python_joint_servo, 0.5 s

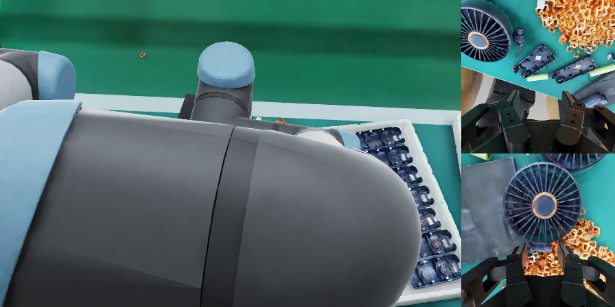R joints -187 -92 141 -139 -90 -87, 353 -84 47, 0 0 -100, 99 -17 0, 40. L joints -185 -95 130 -95 -110 -30, 260 206 114, -50 -29 -82, 50 -86 0, 58. Camera -114 -116 838, 54 3 -84, 5 -100 0
right.servo_j([-3.256, -1.601, 2.465, -2.430, -1.569, -1.512])
right.gripper.move(0.040)
left.servo_j([-3.237, -1.658, 2.265, -1.660, -1.915, -0.529])
left.gripper.move(0.058)

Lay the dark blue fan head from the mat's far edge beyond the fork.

right.servo_j([-3.256, -1.599, 2.466, -2.433, -1.569, -1.509])
right.gripper.move(0.000)
